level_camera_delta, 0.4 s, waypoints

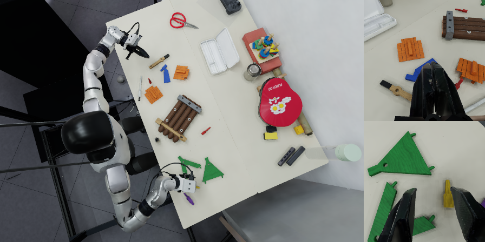R 54 970 -108, 73 68 -4, -10 4 -99, 38. L -166 890 484, 82 37 -43, -47 0 -88, 0. Camera 1040, 0 98 19, 100 0 0

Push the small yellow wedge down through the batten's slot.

R502510482497520503501 L501497501501500500500
